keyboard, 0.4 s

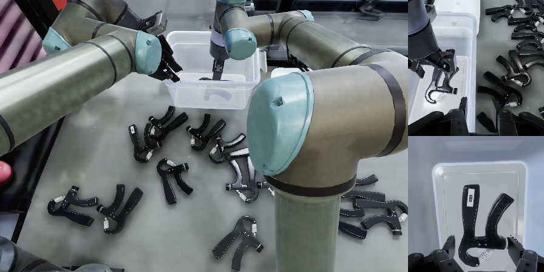R 25 693 618, -12 99 0, -11 -2 -99, 73. L -95 545 501, 53 85 -3, -5 0 -100, 35. Camera 765, -2 88 48, 100 2 0

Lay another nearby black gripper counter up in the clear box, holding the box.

R> r22 x1 L> a2 r12 s19
